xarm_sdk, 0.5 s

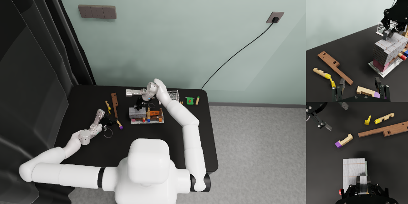R 537 103 169, -4 51 -86, 100 9 0, 14. L 454 273 140, 78 -46 -42, -51 -86 0, 70. Camera -137 -11 1309, 53 0 -85, 3 -100 3
right.set_servo_cartesian([537.0, 103.3, 168.6, 179.7, -30.5, 95.5])
right.set_gripper_position(168)
left.set_servo_cartesian([453.9, 273.5, 139.8, -179.4, -65.4, -31.1])
left.set_gripper_position(835)

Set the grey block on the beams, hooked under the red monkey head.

right.set_servo_cartesian([537.6, 103.4, 162.3, 179.6, -30.3, 95.6])
right.set_gripper_position(89)
left.set_servo_cartesian([453.8, 273.5, 139.7, -179.3, -65.4, -31.2])
left.set_gripper_position(850)
